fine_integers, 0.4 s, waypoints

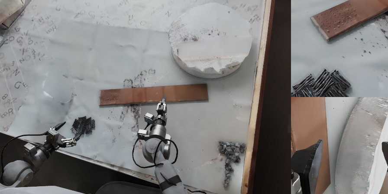R 513 -76 128, 88 2 -47, 46 9 88, 55. L 301 320 189, 78 -23 -57, -28 -96 0, 100. Camera 172 -208 1119, 32 22 -92, 21 -97 -16
51321,-7616,12770,14635,16273,9041,5455,30075,32038,18875,26479,-3849,13758,10040

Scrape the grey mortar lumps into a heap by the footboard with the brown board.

done
